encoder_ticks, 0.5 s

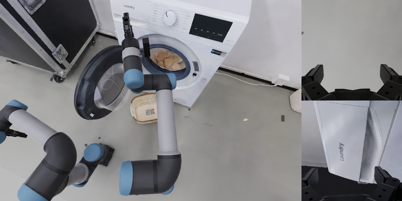R joints -156 -81 72 -178 -86 87, 564 168 782, 87 47 12, 14 0 -99, 84. L joints -98 -96 102 -96 -90 69, -76 708 308, -1 0 -100, 23 -97 0, 85. Camera 61 -133 1214, 39 15 -91, 36 -93 0
271,1128,2870,20,1075,3034,84,938,952,3210,958,1028,2832,85

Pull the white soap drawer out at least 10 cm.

276,1138,2852,25,1070,3033,84,938,952,3210,958,1028,2832,85
